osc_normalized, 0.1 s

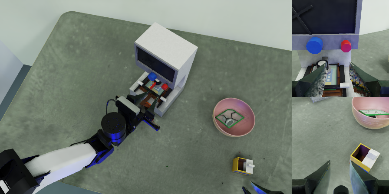R 244 -284 110, 63 51 -58, 61 -79 -3, 25. L 440 59 170, 90 -41 -15, -42 -91 -1, 32. Camera 159 7 787, 40 10 -91, 24 -97 -1

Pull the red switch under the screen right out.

[0.000, 0.000, 0.000, 0.000, 0.000, 0.000, 0.41, -0.012, -0.029, 0.009, -0.004, -0.007, -0.007, 0.26]
